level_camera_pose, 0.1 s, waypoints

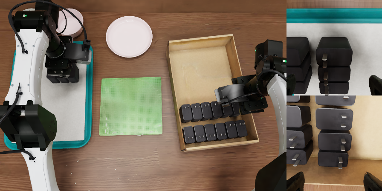R 314 742 203, 0 100 0, -15 0 99, 67. L -257 756 336, -1 100 1, 1 1 -100, 82. Camera 877, 1 96 28, 100 -1 0
R579685301500600500485500599067 L436689334499600501501501400082

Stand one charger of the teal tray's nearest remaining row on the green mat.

R579686300500600499488501599067 L436695333499600499502499400083
